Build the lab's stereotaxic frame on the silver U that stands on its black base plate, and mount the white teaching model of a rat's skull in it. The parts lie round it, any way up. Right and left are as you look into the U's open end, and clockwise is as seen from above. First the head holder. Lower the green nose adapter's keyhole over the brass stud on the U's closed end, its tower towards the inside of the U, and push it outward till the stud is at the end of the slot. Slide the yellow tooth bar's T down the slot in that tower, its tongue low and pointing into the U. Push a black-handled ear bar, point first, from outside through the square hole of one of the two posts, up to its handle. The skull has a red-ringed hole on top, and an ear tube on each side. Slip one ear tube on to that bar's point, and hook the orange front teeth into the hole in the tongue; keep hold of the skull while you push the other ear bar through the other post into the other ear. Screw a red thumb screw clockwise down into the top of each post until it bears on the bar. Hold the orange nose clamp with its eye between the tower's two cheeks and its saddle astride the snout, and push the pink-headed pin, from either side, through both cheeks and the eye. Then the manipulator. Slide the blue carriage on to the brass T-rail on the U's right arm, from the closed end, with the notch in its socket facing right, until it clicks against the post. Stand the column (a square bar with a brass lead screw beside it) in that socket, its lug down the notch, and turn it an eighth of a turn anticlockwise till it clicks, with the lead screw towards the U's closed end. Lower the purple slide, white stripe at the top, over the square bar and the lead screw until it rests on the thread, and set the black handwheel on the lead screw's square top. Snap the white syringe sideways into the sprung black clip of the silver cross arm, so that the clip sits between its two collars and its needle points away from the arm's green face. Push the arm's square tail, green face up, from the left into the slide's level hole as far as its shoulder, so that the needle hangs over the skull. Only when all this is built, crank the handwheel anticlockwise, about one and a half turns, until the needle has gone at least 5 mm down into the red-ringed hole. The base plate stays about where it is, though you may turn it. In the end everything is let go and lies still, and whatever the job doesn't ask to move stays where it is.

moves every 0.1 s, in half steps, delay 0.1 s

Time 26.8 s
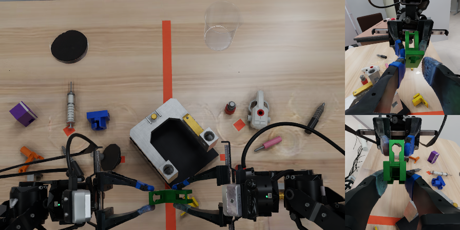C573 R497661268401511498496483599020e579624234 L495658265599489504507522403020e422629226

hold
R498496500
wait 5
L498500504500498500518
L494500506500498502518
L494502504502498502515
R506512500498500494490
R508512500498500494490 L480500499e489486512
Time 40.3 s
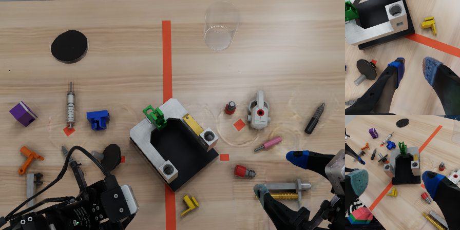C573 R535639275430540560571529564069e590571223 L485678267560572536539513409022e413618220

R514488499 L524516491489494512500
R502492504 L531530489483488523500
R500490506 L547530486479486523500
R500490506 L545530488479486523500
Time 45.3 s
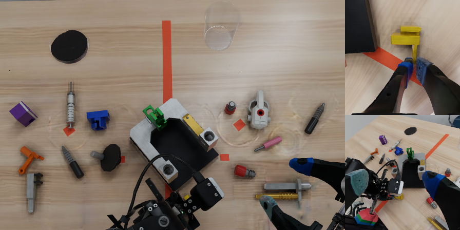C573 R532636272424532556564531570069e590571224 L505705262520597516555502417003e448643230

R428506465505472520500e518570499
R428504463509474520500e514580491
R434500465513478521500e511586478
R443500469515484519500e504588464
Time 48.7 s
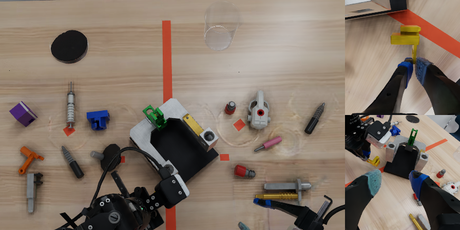C573 R527658264427535558557485581036e578612187 L488698264522596517550504413003e432636228

R489490512512480493500 L444484505506516492498
R487488513514476495500 L425484511508516498498
R485488515516474493500e534496554 L429478511510522496498
R485488517518470491500e537492562 L437470511512530491498
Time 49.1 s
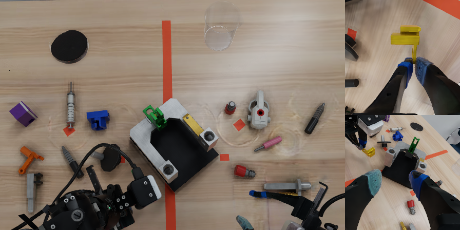C573 R525656266421533552546476585035e581613192 L478695265529594519539506408003e423630225

R489492512512478495500 L456482508508518496498
R491492512512480493500 L467482511508518496498
R485490511516472491500 L471472513512528491498
R483484517520468491500 L457470518514530495498
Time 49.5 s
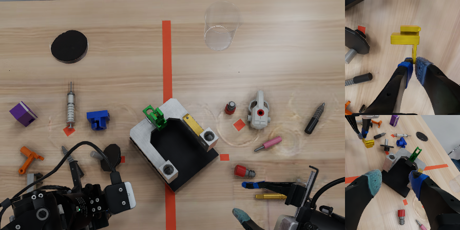C573 R522653268415532542531465589035e586612200 L471690265539590518523509403003e415621223

R483488517520468491500e519496559 L465470514514530493498
R483488515521468489500e515496561 L477470513514532491498
R485490513521468487500 L479472515514532493498
R483488513520468491500 L489470516514530493498
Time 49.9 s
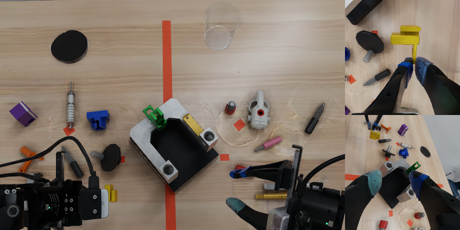C573 R517651271410533527508451587035e588613210 L466684267549586516500519402003e411614222

R483488515520468491500 L491470516514530493498
R481488515518470491500e498508550 L497470514514532493498
R477488513518470493500e498504552 L499472514514532493498e493476518
R480490509520470491500 L505472512514532491498e495476522
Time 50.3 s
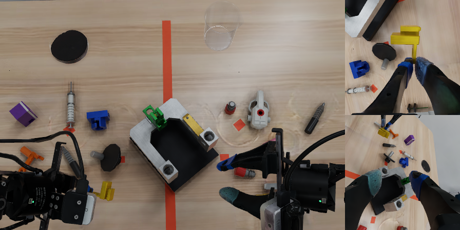C573 R513648272407536511486440579035e587617219 L465678269558581512478529407003e410611223

R483492511521470489500 L503470514514530493498
R478490509518468493500 L509470514514530493498
R475490511518470493500 L513472513514532491498
R476490509520470493500e490494554 L518472511514532491498
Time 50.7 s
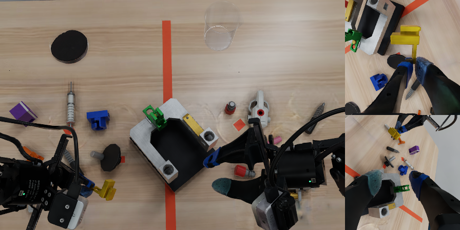C573 R509647273409542496465432564035e585619228 L467673270565576505460539417003e409608227

R476490505520470493500e492488554 L521472513514532491498
R478494505520470491500 L525470513515532489498
R474492505520470491500 L528470511515532489498
R474492505520468491500 L530470511514534491498
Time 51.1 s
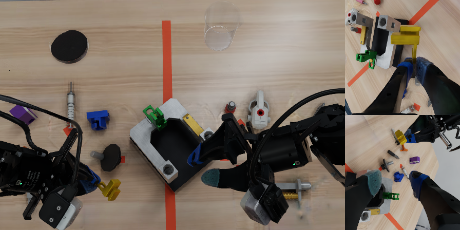C573 R504646273414549484449427545035e582618238 L471667272570571495445550433003e411608231

R474492503518468491500 L532472511514534491498
R476494503518472493500 L534472512514532491498
R478494501516474493500e484480541 L532476509512528491498
R484496501512480495500e490476534 L524482507510520492498
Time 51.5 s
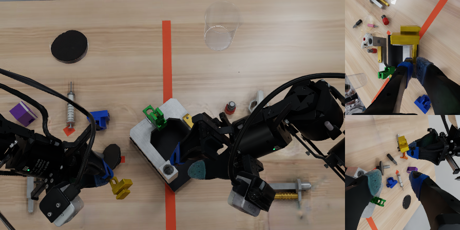C573 R499645273422557473438425524035e577618247 L477662273572568485435559452003e413609236

R488498499510486496500 L518488507508514496498
R490500500506490496500 L518490505506512496498
R492500498506490496500 L518490505506512496498e512514511
R492498500506490496500 L516492503504510498498e510514508
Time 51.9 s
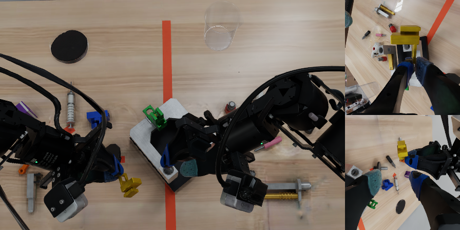C573 R496645273426560470434426513035e575615251 L481659274572566480432563462003e415609239

R494500500506492498500 L516490503502508496498
R492498500504492498500e495482516 L514494501504508496498
R494500500504492496500e495482516 L514494505504508498498
R496500502504494498500 L510494504504506498498
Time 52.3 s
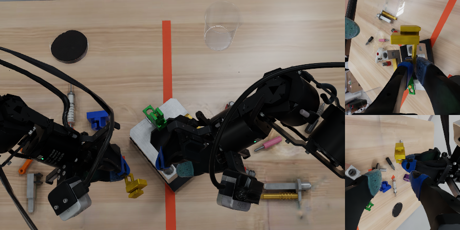C573 R495645272429562467432427507035e574614254 L483658273572565477431565467003e416611241

L506496504
hold
hold
hold
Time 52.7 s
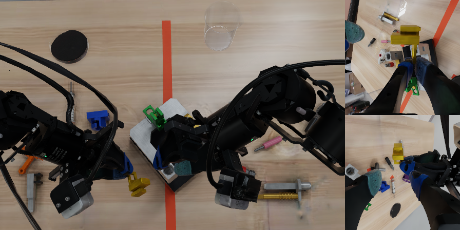C573 R494645272430563467432427505035e573613255 L484657274572565477431565469003e417611242

hold
hold
R492506494
R484512489502500498500
R481516487
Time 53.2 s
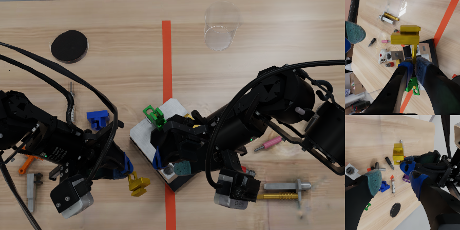C573 R493645272430563467432427504035e573613255 L484657274573565477431566469003e417611242

R481516483500498498500
R483516485
R485514487
R486514489
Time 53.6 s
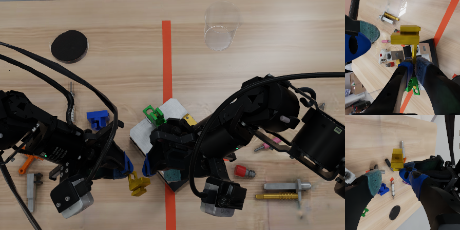C573 R490648270431564468431428503035e571615256 L484657274573565477431566469003e417611242

R492510494
R492508494
R492510494
R490512492
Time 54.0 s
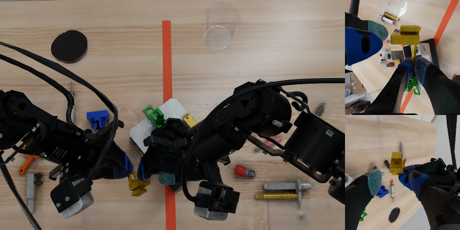C573 R488650269431564467431427503035e570616256 L484657274573565477431566469003e417611242

R490512492
R492508494498500500464
R496504496498500500464
R500502498498500500479
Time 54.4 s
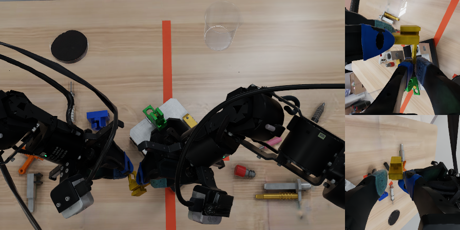C573 R486651268431564467431427503019e569617256 L484657274572565477431566469003e417611242

R500502498498500500483
R500502498498500500483
R500502498500500500483
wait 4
L498500500500500500518
L496502500500500500518
L496502500500500500513
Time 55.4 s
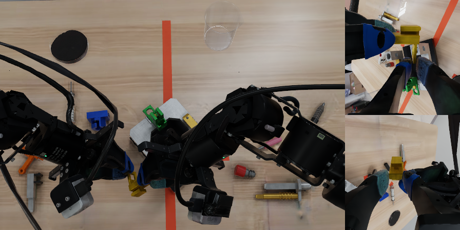C573 R486652268431564467431428503017e569618256 L484657274572565477431566469012e417611242

hold
L484488505
L469476511500498502500
L463470514
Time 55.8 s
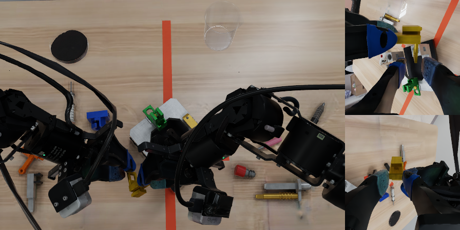C573 R486652268431564467431428503017e569618256 L483656274573564476431566470019e417610242

L463470512
R524514495496510498490 L474484507494492494500
R551526486492520494490 L482498501489486487500
R559530483490520492490 L486506495487486487500
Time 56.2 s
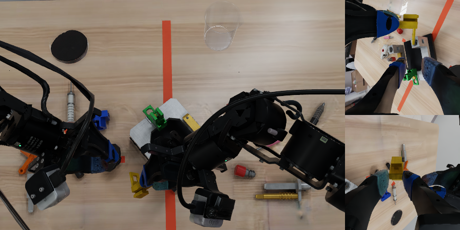C573 R489654267431565468430429507017e571618254 L478651276574563478434567467019e415608240

R546524490490524494490 L486506493483484485540
R538522496490530492490 L484504493479482481540
R534522500488532489490 L480510493479480481537
R526518501486532491490 L482510495479478483518
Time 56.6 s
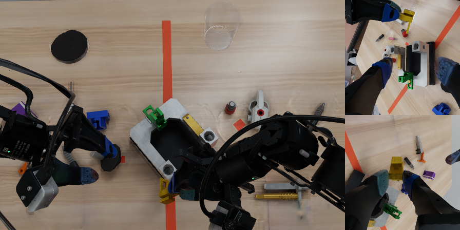C573 R498659266430567477429434525017e579618245 L476652275584550479447570452057e414609237

R522516505488534489490 L482508493477476483507
R520516507488534489490 L482508493479476483500
R516514509488532491490e514480495 L480510495479476485500
R516514511488532489490e514472505 L480510495479476485500
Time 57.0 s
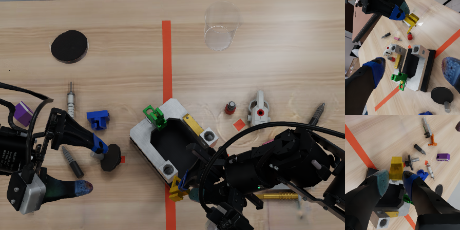C573 R501662268430570488434442548017e581617241 L474652274592536487465567435069e412611233

R515514513489530487490 L480510495479474485500
R509510512488530489490 L480512493479474487500
R509512514491532488490 L480512493480474489500
R509510514491532488490 L480512495480474489500
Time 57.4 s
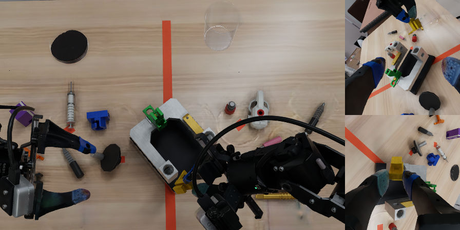C573 R503665272433575498444452567017e583614242 L471653273597524499485559421069e411611229

R507508514488530489490 L480512493478474489500
R505508516488530489490 L480510493478474489500
R501508516488532489490 L480510493480474489500
R491504514490530492490 L480510491480474491500
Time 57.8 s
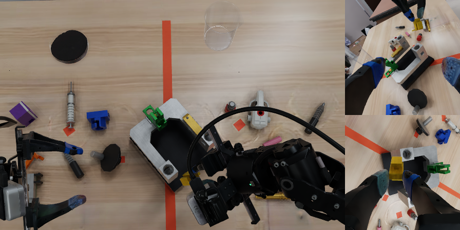C573 R506668275442581506458464583017e583613243 L467655273598516515506548412069e410611224

R489504516490530494490 L482512489480474491500
R489504516488530493490 L482510491480472493500
R491504518488532491490 L490508492488484495500
R491504520490532492490 L496504492
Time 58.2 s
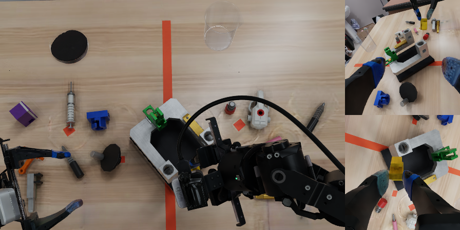C573 R505670278449586511476473593017e580616245 L464656272594512531525536410069e409609220

R491504522490532492490
R489504522488532491490
R489502524490532492490
R489502524490532492490
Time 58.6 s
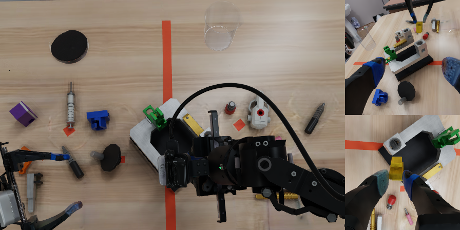C573 R505672282459590514497483598017e575619248 L464657272594512532526535410069e409609220

R489502524490532492490e463528512
R489500524490532492490e461528512
R487504519486532493490
R487504519486532493490
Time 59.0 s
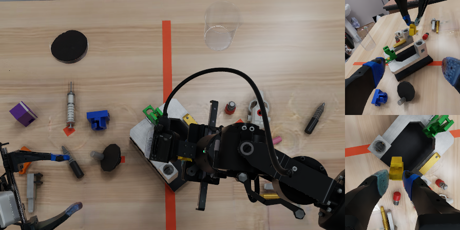C573 R504673287470594516519490598017e569623251 L464657272594512532526535410069e409609220

R487502523488534491490
R487500523490534492490
R487500523488532491490
R487502523488532491490
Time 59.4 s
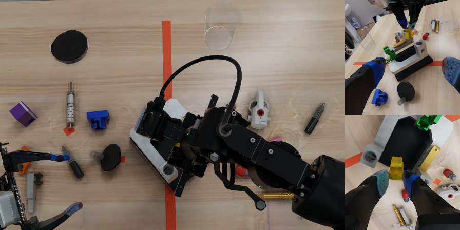C573 R503675291480597513541496591017e561625255 L464657272594512532526535410069e409609220

R485500525488534491490e461484532
R485500523488534489490e460480534 L502500500498502500500
R489500528491532488490
R485502521488532489490
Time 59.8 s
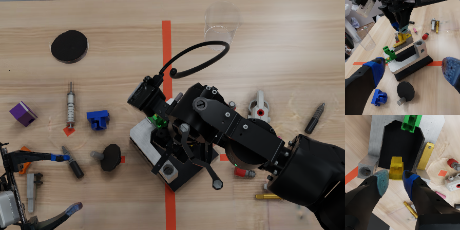C573 R501675296489599509562500579017e553623261 L464657272594512531526534410069e409609220

R483502521488530491490
R483502521490524494490
R487500517494518496490e471478519
R491504512496512498490e483480515
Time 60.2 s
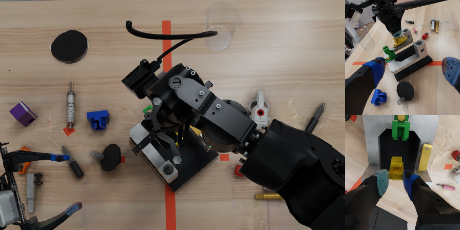C573 R499676299496600502575501566017e545621264 L464657272594512531526534410069e409609220

R493508512
R492510508
R488508507500502500490
R490510508
